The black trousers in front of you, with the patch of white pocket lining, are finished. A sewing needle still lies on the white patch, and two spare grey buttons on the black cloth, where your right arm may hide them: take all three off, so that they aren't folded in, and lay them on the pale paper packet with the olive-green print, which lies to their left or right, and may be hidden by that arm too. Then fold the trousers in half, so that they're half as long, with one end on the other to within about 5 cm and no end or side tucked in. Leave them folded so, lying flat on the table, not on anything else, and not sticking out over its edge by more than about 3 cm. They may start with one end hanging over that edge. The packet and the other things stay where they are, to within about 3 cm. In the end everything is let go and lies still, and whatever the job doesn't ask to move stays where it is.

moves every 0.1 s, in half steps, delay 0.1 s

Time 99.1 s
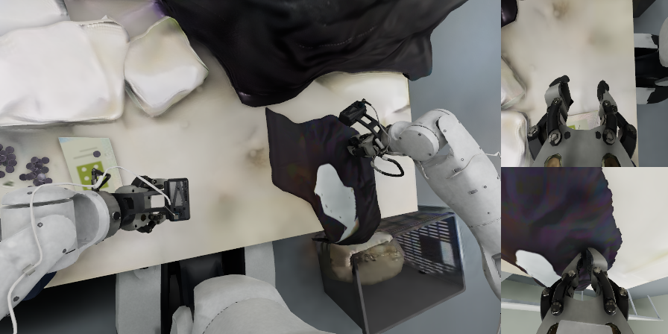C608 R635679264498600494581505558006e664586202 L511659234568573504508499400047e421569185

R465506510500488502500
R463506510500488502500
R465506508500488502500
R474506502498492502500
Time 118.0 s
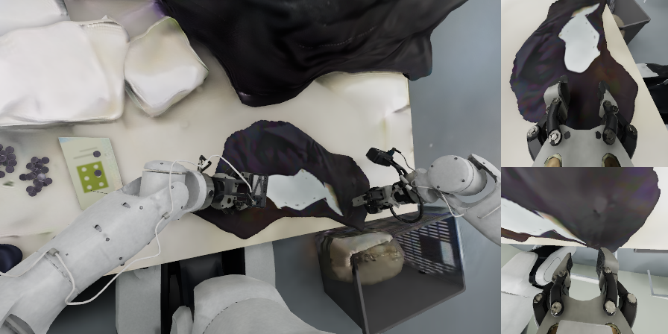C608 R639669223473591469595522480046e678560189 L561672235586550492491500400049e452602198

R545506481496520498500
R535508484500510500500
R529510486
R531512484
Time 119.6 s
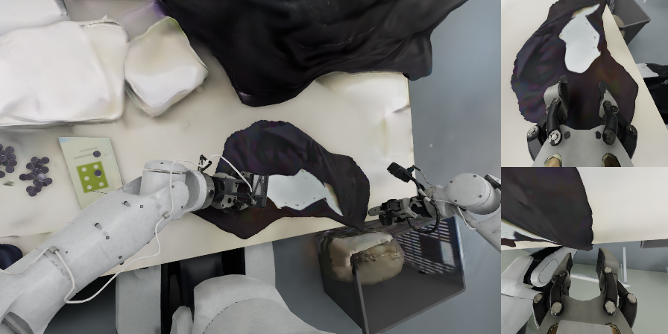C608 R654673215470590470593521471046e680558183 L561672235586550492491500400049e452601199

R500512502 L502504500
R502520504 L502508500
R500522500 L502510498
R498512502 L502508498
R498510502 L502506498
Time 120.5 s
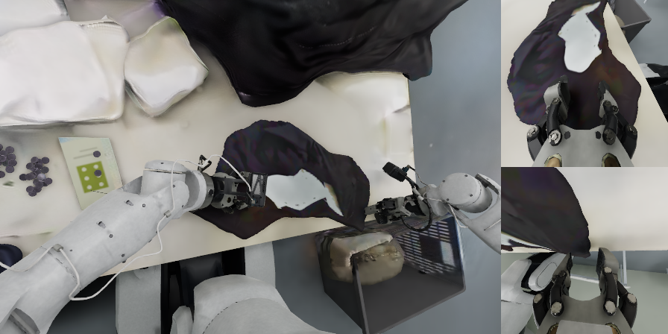C608 R655679215470591470593521471046e679560186 L562674235587549492491500400049e453602199

R498512500 L500508498
R498506502500500500460 L500508498
R498502502500500500460 L498508498
R498500502500500500467 L498508498
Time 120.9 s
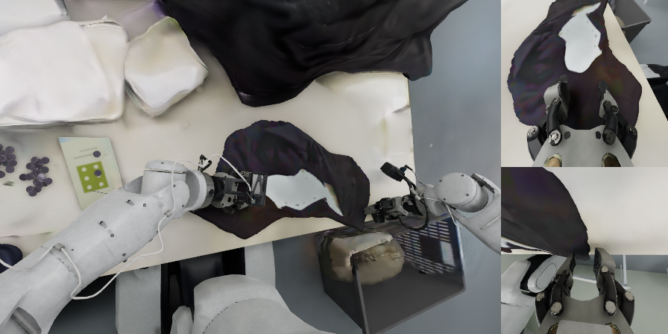C608 R655680215470591470593521471014e679561186 L562674235587549492491500400049e453602199

R498500502500500500487 L498508498
R498500504500500500492 L496508496
R498500504500500500492 L496506496
R498500504500500500492 L498506496
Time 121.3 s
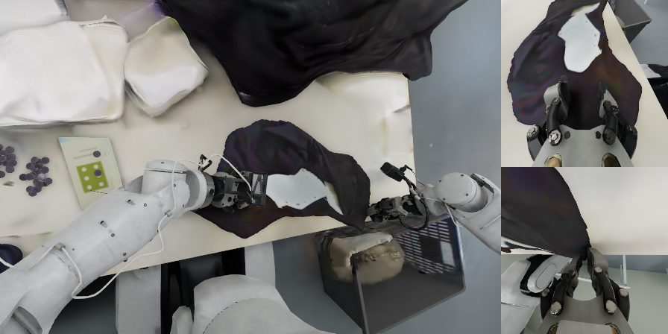C608 R655680215470591470593521471009e679560186 L562674235587549492491500400049e453602199

L498506496
L496506496
L496506496
L498506496
L498506496
L496506496
L496506496
L498506496
R494470502504498502492 L498506496
R490440501508498503492 L498506496
R488448501506498502492 L496508496
R484448501506498504492 L496508496
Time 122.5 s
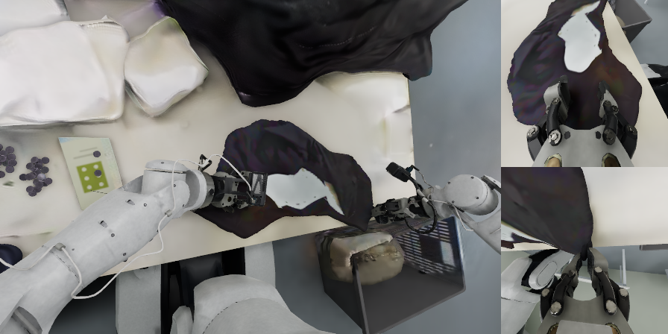C608 R654673216470591472593522472009e680557181 L562674235587549493491500400049e453602199

R482436499508496505492 L498506496
R484432499510496503492 L498506496
R480436497508498503492 L498506496
R476434494508500503492 L498506496
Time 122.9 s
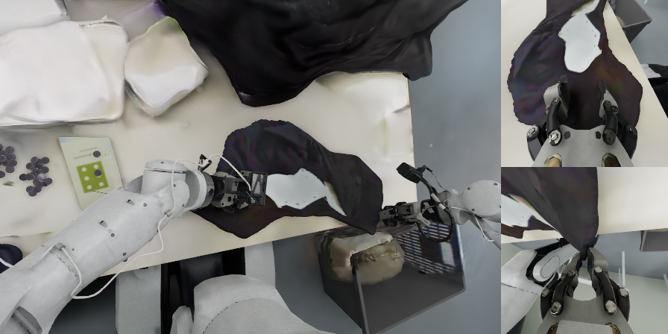C608 R649660216468592477593526476009e681551173 L562675235587549493491500400049e453602199

R472432496508500505492 L498506496
R484456495 L496506496
R480460497506500500492 L496508496
R470450494506502502492 L496506496
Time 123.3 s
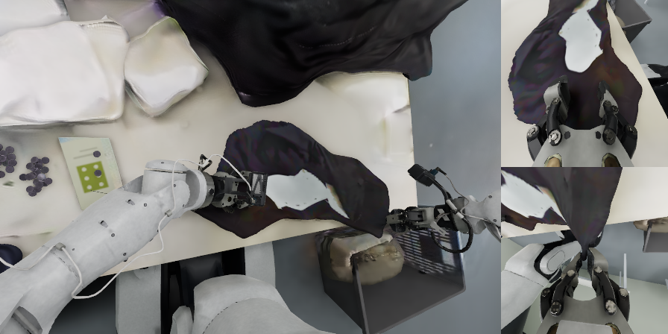C608 R644650216466592481593530477009e680547165 L562674235587549492491500400049e453602199

R462438495508502505492 L496506496
R476460496 L496506496
R472462496504500500492e495480484 L496506498
R462454495504500502492e495478482 L496506498
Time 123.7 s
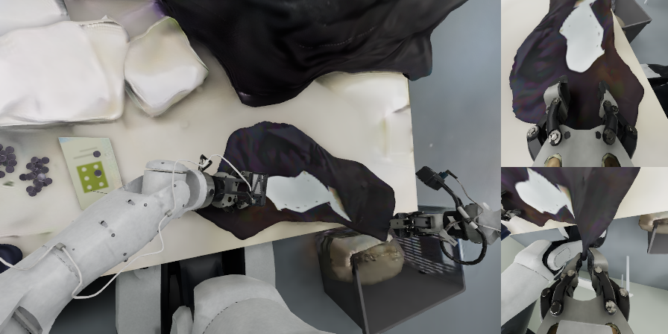C608 R637640216463592485592533478009e679544159 L562675235587549492491500400049e453602199

R456446495506498504492 L496506498
R474466496 L496506498
R470468500504496502492 L496506498
R458458501504494502492 L498506498
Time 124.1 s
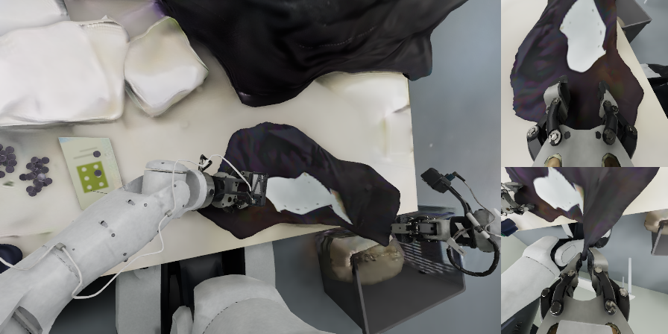C608 R629632215461591487591536480009e678542157 L562675235587549492491500400049e453602199

R448450501506492504492 L498506498
R468468502504494502492 L496506498
R466472502502494502492 L496504498
R452466503502494502492 L496504498
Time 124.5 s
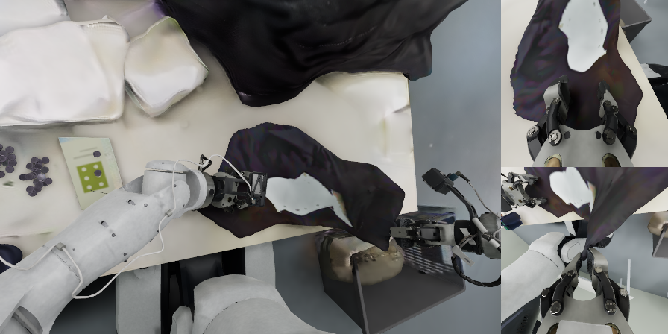C608 R619623216459590488591539486009e679543158 L562675235587549492491500400049e453602199

R438458502502490504492 L496504498
R460472501502492502492 L498504498
R458478501502492502492 L498504498
R446476500498494502492 L498504498
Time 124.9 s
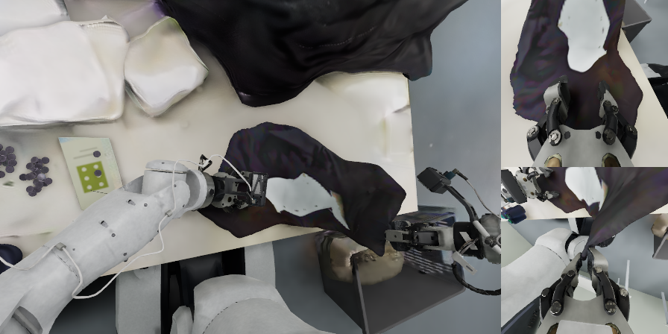C608 R611618216458590486591541490009e680545163 L562675235587549492491500400049e453602199

R432472501498490504492 L498504498
R458482501500492502492 L496504498
R456486501500492502492 L498504498
R442486504500494500492 L498504498
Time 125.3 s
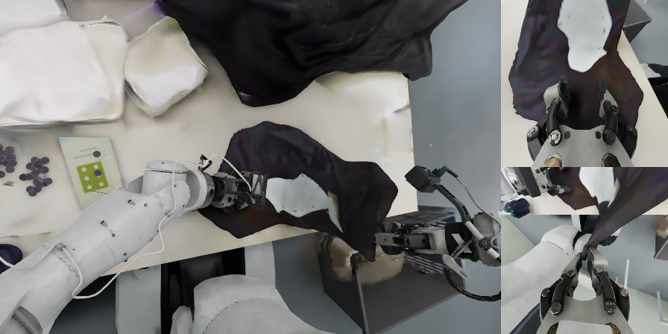C608 R598613217458589483591542494009e681550175 L562675235587549492491500400049e453602199

R428484503500490502492 L498504498
R454490501502492502492 L498504498
R452496501504494500492 L498504498
R440498504504496498492 L498504498
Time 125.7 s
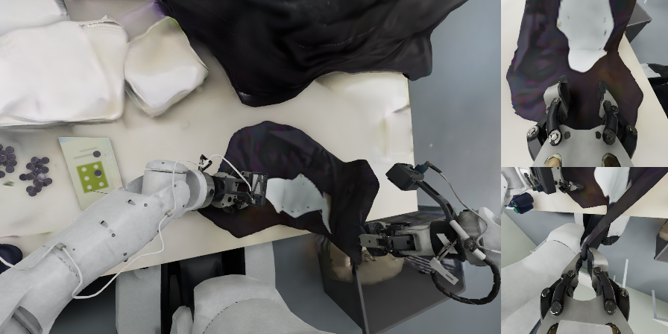C608 R588611218458589481590543498009e679553187 L562675235587549492491500400049e453602199

R426498503504494500492 L498504498
R454500499e484480561 L498504498
R460508499502496496492 L498504498
R443514506504496498492 L498504498
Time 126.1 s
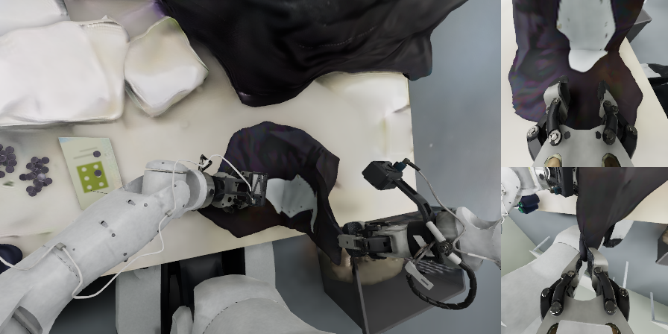C608 R574611219457589483590544502009e674552204 L562675235587549492491500400049e453602199

R439514506504494498492 L498504498
R460512503 L498504498
R468512502500496496492e467478550 L498504498
R468516504e465478550 L498504498
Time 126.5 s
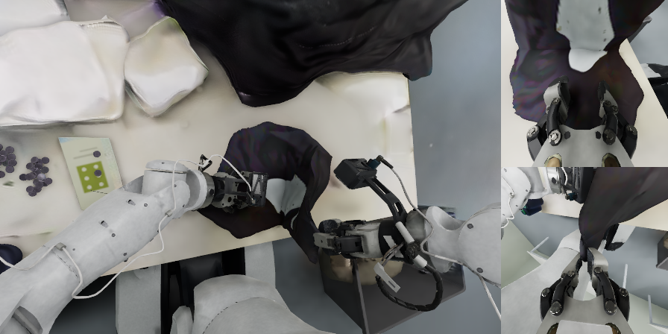C608 R566613220458589483590543505009e668548215 L562675235587549492491500400049e453602199

R470516502 L498504498
R476512502498498498492 L498504498
R480510501 L498504498
R484508501e476474522 L498504498
